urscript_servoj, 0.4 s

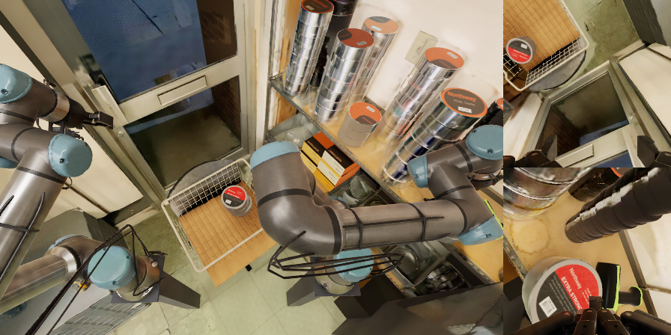R joints 6 -123 128 -127 -91 92, 168 -728 214, 3 -53 -85, 6 -84 53, 0. L joints 72 -125 112 -103 -82 -15, 378 418 305, 46 1 -89, 1 100 2, 88. Camera -162 -43 889, 54 -2 -84, -3 -100 0
servoj([0.1042, -2.1529, 2.2370, -2.2151, -1.5871, 1.5998]) # right
rq_move(255) # right
servoj([1.2601, -2.1865, 1.9621, -1.7960, -1.4232, -0.2661]) # left
rq_move(0) # left

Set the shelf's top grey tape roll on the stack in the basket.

servoj([0.0567, -2.0814, 2.2572, -2.2985, -1.5645, 1.5680]) # right
